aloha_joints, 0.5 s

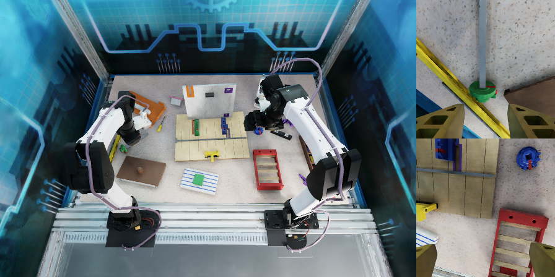R joints 17 92 87 -74 -9 11, 305 -182 194, 15 21 -97, 14 -97 -19, 74. L joints 1 94 70 -59 -13 48, 316 346 104, 11 22 -97, -71 -66 -23, 34. Camera -152 -7 942, 48 2 -88, 0 -100 -2
[0.017, 1.645, 1.217, -1.026, -0.218, 0.837, 0.36, 0.299, 1.604, 1.525, -1.284, -0.156, 0.201, 0.79]

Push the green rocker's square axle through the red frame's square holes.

[0.009, 1.653, 1.225, -1.040, -0.266, 0.853, 0.37, -0.244, 1.024, 1.230, -1.337, -0.379, -0.560, 0.80]
